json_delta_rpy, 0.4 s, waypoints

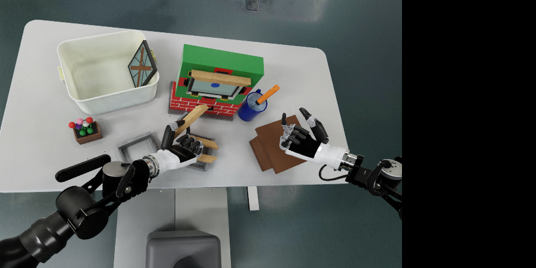R 448 -184 224, 95 26 19, 9 35 -93, 46, tips -66 115 177, -73 180 192, -67 123 143, -86 121 132, -107 126 124. L 434 88 121, 98 -18 -2, -13 -62 -77, 18, tips 31 116 190, 33 172 200, 40 128 150, 61 130 141, 82 136 135. Camera 195 170 748, 31 -19 -93, 0 -98 20

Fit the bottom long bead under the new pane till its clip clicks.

{"right": {"position": {"x": 0.1, "y": -0.2, "z": -0.2}, "grip": 0.57, "thumb": {"thumb_x": 0.1, "thumb_y": 0.3, "thumb_z": -0.1}, "index": {"index_x": 0.0, "index_y": -0.4, "index_z": 0.0}}, "left": {"position": {"x": 16.7, "y": -30.0, "z": 9.3}, "rotation": {"roll": 18.6, "pitch": -7.8, "yaw": -18.6}, "grip": 0.00, "thumb": {"thumb_x": 0.0, "thumb_y": -0.2, "thumb_z": 0.0}, "index": {"index_x": 0.0, "index_y": 0.2, "index_z": 0.0}}}
